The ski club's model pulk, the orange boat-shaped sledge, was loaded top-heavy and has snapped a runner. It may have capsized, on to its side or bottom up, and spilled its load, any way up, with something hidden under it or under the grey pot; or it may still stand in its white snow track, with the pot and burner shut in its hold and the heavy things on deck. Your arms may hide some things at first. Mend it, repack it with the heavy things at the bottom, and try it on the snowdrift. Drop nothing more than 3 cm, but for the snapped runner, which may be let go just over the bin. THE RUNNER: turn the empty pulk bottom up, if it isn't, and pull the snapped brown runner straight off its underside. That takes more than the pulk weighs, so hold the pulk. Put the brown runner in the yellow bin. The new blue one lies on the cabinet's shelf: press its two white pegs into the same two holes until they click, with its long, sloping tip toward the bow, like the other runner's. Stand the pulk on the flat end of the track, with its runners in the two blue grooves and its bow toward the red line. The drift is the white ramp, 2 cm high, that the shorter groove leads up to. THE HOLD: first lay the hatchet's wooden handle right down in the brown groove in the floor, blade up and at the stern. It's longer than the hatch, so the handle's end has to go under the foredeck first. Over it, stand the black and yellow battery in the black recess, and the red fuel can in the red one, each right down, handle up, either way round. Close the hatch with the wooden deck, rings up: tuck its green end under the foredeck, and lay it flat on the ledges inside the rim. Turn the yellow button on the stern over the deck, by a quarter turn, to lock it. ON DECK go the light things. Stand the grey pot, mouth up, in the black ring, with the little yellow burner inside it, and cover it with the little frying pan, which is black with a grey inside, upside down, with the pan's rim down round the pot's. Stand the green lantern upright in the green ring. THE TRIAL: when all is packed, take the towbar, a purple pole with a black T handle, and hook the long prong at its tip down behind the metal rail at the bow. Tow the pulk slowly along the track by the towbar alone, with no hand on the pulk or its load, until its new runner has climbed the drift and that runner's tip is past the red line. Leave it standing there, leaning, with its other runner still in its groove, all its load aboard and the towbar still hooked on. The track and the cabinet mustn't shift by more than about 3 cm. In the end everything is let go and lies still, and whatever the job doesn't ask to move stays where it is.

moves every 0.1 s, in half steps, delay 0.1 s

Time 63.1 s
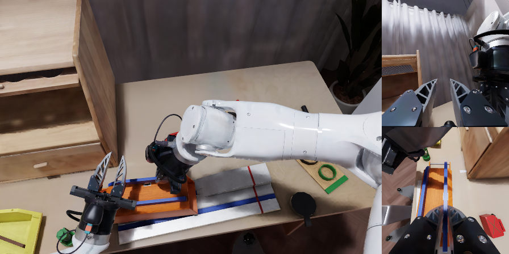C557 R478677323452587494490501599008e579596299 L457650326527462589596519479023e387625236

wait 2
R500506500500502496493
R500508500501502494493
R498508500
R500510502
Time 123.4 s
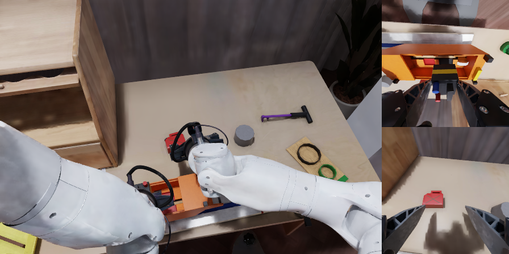C557 R500687356479570568595500530085e584631283 L470673309491587548402501479047e445544273

L498504496
L498504496
L498502498
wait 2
L498506498502500504490
L498512500
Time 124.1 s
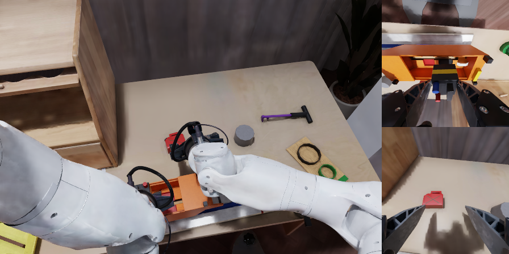C557 R500686357479570568595500530085e584631283 L469674308489587548402499479047e446544274

L502512500500500504490
L501510506
L502512504502498502490
L502512504
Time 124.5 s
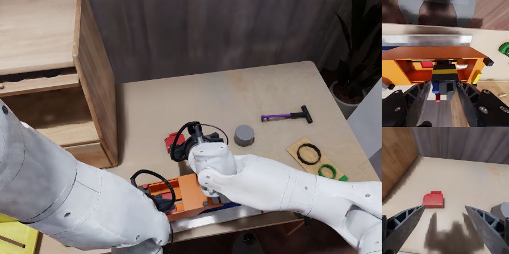C557 R500686357479570568595500530085e584631283 L469677308487587548402497479047e449547276

L502512502
L500512504
L500512504
L502512504
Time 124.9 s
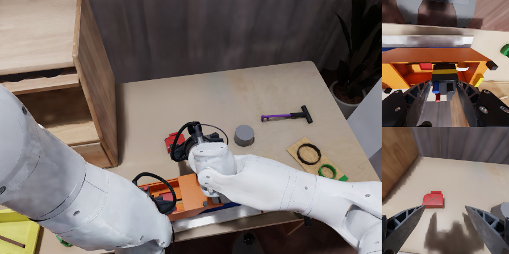C557 R500686357479570568595500530085e584631283 L469679308486587548402497478047e450549278

L502512504
L502510502
L500512504
L502514504
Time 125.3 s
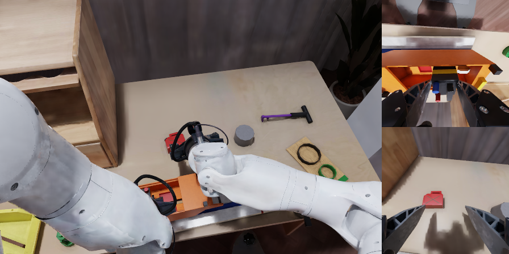C557 R500686357479570568595500530085e584631283 L469682308486587548402497478047e451552280

L500512504
L502510504
L500512504
L502512502
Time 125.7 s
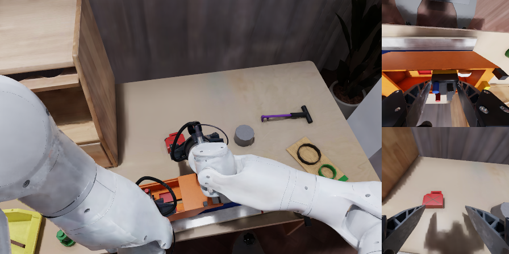C557 R500686357479570568595500530085e584631283 L469685308486587548402497478047e452554281

L500512502
L502512504
L500510504
L502512504
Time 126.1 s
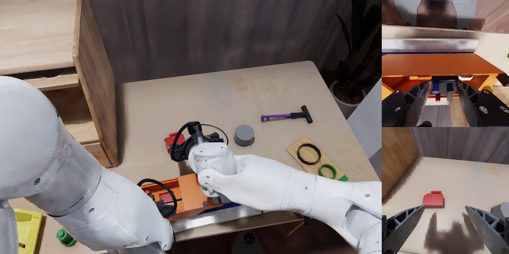C557 R500686357479570568595500530085e584631283 L469687308486587548402497478047e452556283

L502514504
L502512502
L500510504
L500512504
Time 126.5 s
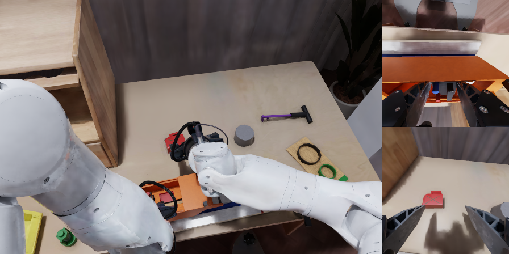C557 R500686357479570568595500530085e584631283 L469690308486587548402497478047e453559284

L500512504
L502510502
L502512502
L500500500
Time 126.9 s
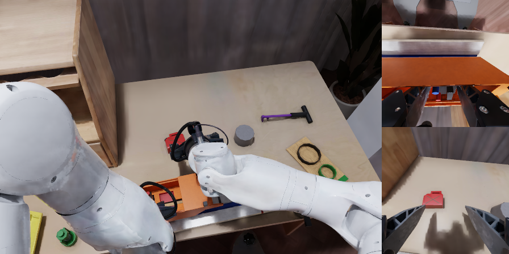C557 R500686357479570568595500530085e584631283 L469691309486586549402497478047e453560285

L500500500
hold
hold
hold
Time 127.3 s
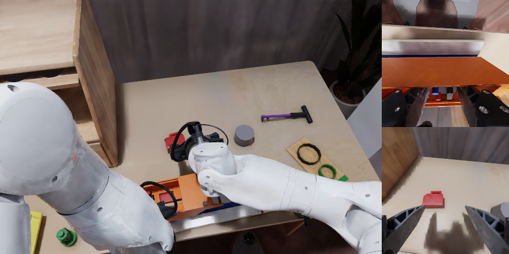C557 R500686357479570568595500530085e583631284 L469691309486586549402497478047e454560285

R481512506489498495500 L500500502502500500514
R463524510477498491500 L500500502502500500510
R441526519471498492500 L500502500500500500508
R437532521467496490500
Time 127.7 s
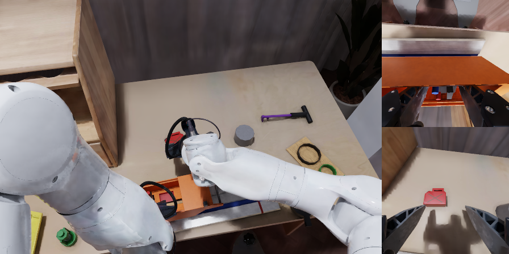C557 R495692358482581555595499531085e576631288 L469691309486586549402497478056e454560285

R460516515482498496500
R475526521496500500500 L501490494
R483550526 L503482488
R486536514496500500500 L503484490
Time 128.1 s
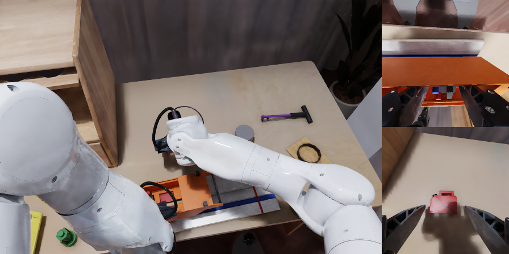C557 R489698363484586548595500532085e565631292 L469690308486586549402497478056e453559284

R491518505 L503474488
R491512505 L502464484
R493512505 L504464484
R494510503 L504472486
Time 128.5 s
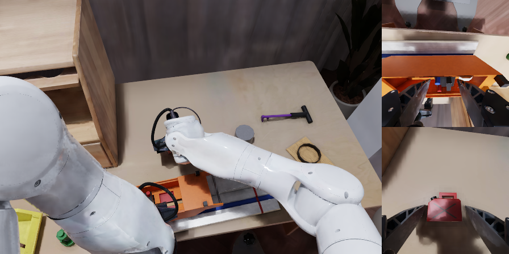C557 R488702365484587547595500532085e562632292 L470683305486586549402497478056e452554281

R492508503e491510495 L503478490
R492504501502498500460e493510495 L503482492
R493504495500498500460 L500484496
R495502495500500500460 L500484496
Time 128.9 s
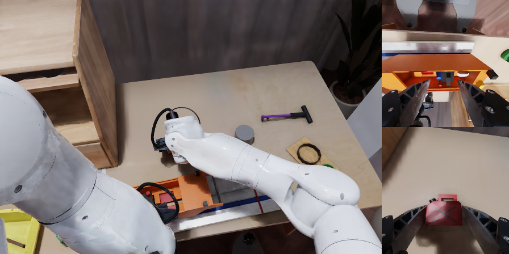C557 R488702365484586548595500532062e561633292 L470680304486586549402497478056e452551279

R495502495500500500460 L500484496
R495502495500500502460 L500484496
R495502495500500502460 L500484496
R497502496 L500490496
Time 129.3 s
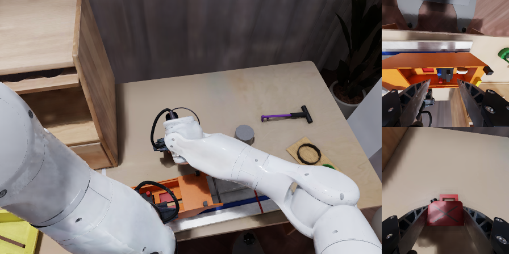C557 R488702365484586548595500532062e561633292 L471677304486586549402497478056e451548277

L500496498
hold
hold
hold
R500486498 L500492502500500498489
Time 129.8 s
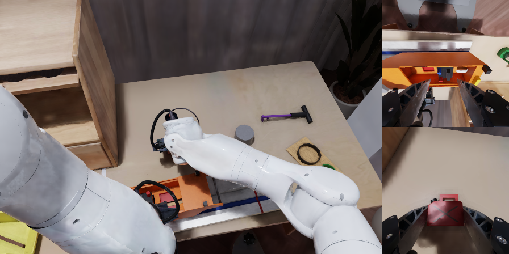C557 R487702365484586548595500532062e562633292 L471677304486586549402497478056e450547276

R500472498 L501488506498502496489
R500450498505492509490 L505484513498502496494
R498436496512484518490 L502484514498502496500
R503438490515480522490 L505472523499504492500
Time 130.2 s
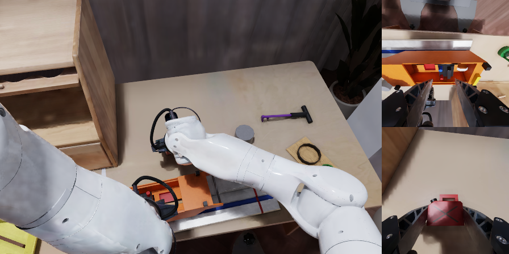C557 R486694362472583549591507540062e570631290 L472673305491588547402500481046e445544273

R502446482517480526490 L506462531497504488500
R507450479517478526490 L506458535497504488500
R507450479517478526490 L506458535497506488500
R506450481517478526490e565490462 L506454537498506486500
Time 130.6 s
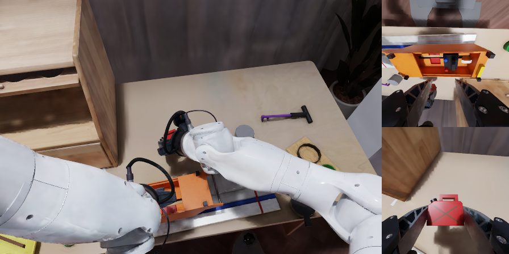C557 R485685357451571551582518554062e583629285 L473667310500590544401508485046e438539267

R505450478517478526490e559490461 L505450541498506486500
R504450480517480528490 L507450543498506486500
R504450480517478528490 L507450541498506486500
R507450479517478526490 L507448541496506485500
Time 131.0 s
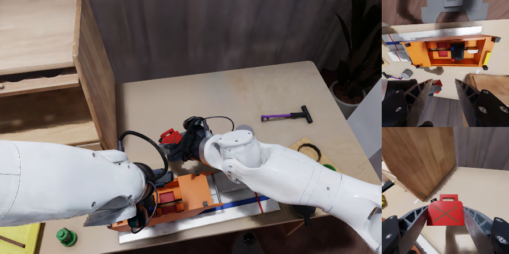C557 R485676351429552547566527570062e594627278 L475657317512591541402518490046e429536260

R506450481517478526490 L507448541496506485500e454504478
R505450478517478526490 L507448543498506486500e456508485
R506452481517480526490 L509450541498506486500
R506452483515480526490 L509452539498504486500
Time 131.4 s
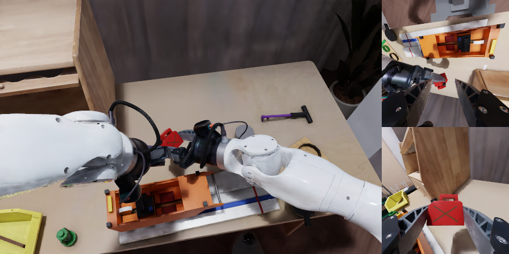C557 R484666344413531537546530583062e600624273 L477647324524590536404527494046e422537256

R504452482515478526490 L508456537498504486500
R504450482517478528490 L508456535497506488500
R504452482517480528490e497514492 L508458535497506488500
R504462486513484522490 L505472525497504490500
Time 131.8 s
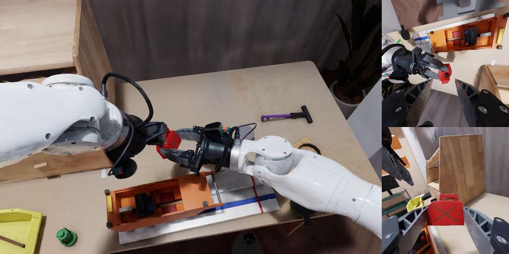C557 R485657339403509523525528593062e601624271 L479638330534589532407536497046e419538255

R499468492510488517490 L500486514
R498472496508490513490 L501492508
R498476498507492511490 L503494506
R498478498507494509490 L501496506e492508503
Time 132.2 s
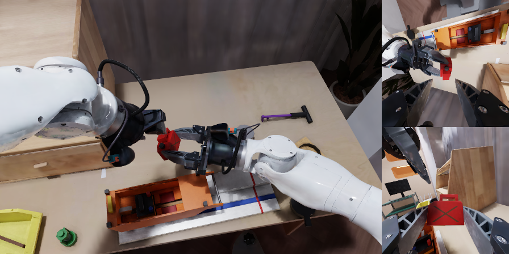C557 R485653336401498515514525596062e600627270 L479636333536588531408538497046e417539256

R498474496509494511490 L501492508498502496500e489510505
R499472494508492515490 L503486510499502494500
R498480500505494509490 L501492510
R500490504 L502498504
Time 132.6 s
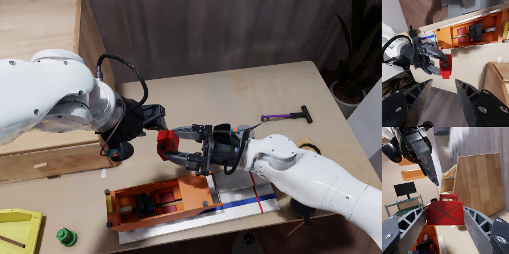C557 R485650334401491509507522597062e599627271 L479634334538587530408540498046e416539256

R499490506
R499488506
R499488506
R499488506
R500492504
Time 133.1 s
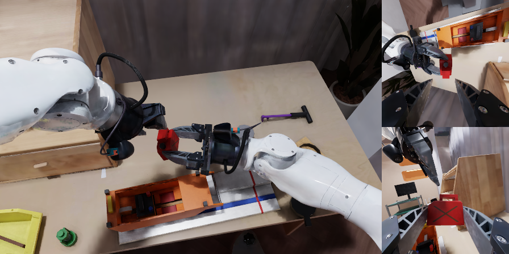C557 R485649335401491509507521597062e599628271 L479634334538587530409540498046e416539256

R500496502
hold
hold
hold
L504514502500500500486
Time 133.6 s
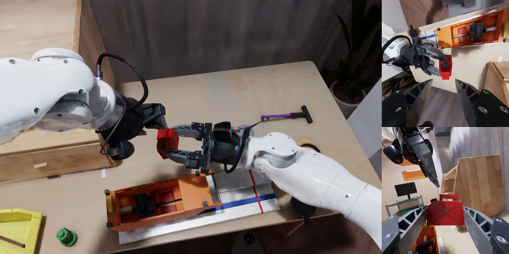C557 R485649335401491509507521598062e599627271 L480635334538587530409541498042e417540257

L509526505500498502486
L511532505500500502493
L509526505
L507522505
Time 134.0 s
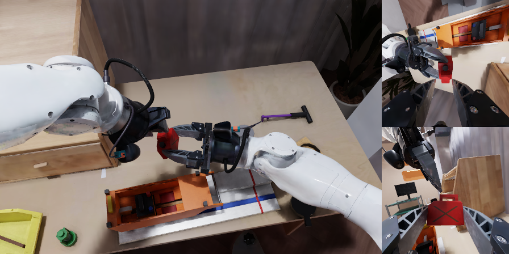C557 R485649335401491509507521598062e599627271 L482640335538587531408540498032e418541260

L505516505
L505514505
L505512505500498502500
L502508502
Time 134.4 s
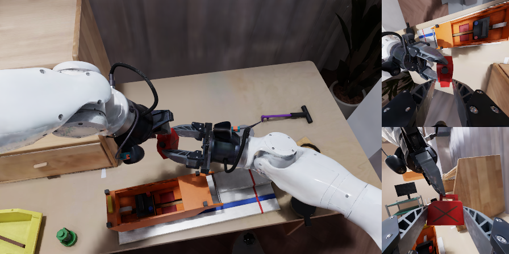C557 R485649335401491509507521597062e599627271 L483643336537588531408540497032e420542262

L502508502
L503512504
L504510502
L500504500502500500468e492506503
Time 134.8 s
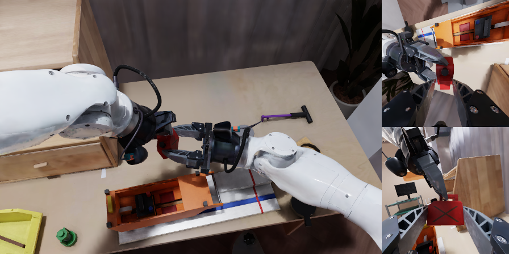C557 R485649335401491509507521597062e599627271 L484645337537588531408539497032e420543264

L500500500502500500468e492506501
L500500498498500500479
L500500498498500500479
L500500498500500500479
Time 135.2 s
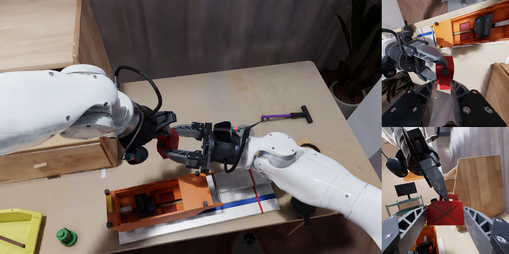C557 R485649335401491509507521598062e599627271 L484644337536588531408539497022e420544264

hold
hold
hold
hold
R498500500500500500525
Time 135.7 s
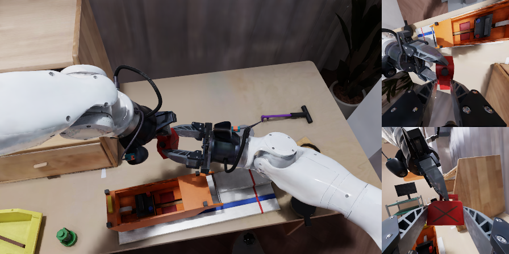C557 R485649335401491509507521598064e599627271 L484644337536588531408539497022e420544264

R500500500500500500525
R500502500500500500520
R500504498 L499498506
R500504498 L499498506
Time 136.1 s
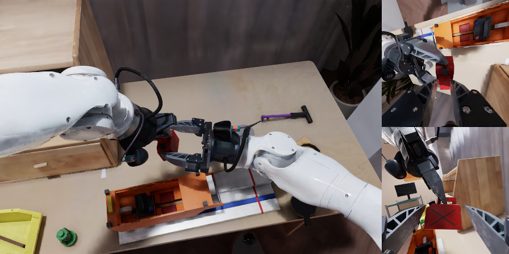C557 R485648335401490509507520598085e599627271 L484645336536588531408539497022e420544264

R500504498 L500498504
R500504498
R500504498
hold
R518504498
R535504496
